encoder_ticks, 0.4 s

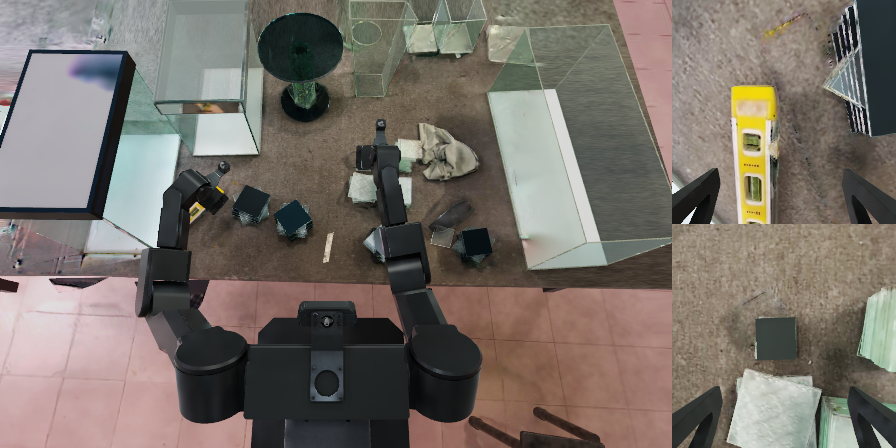R joints -41 -1 11 -66 -9 -11 80, 612 -139 117, 44 9 -89, 1 -100 -9, 80. L joints 33 -35 -16 72 35 -38 -88, 499 362 85, 20 3 -98, -64 -76 -15, 78. Camera 30 -9 1179, 33 -1 -94, -1 -100 1
1581,2040,2172,1293,1941,1922,2954,80,2429,1648,1864,2867,2443,1616,1052,78

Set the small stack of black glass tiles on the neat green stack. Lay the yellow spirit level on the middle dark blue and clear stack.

1506,2024,2201,1550,1900,1954,2829,77,2538,1631,1729,2641,2474,1556,1097,75
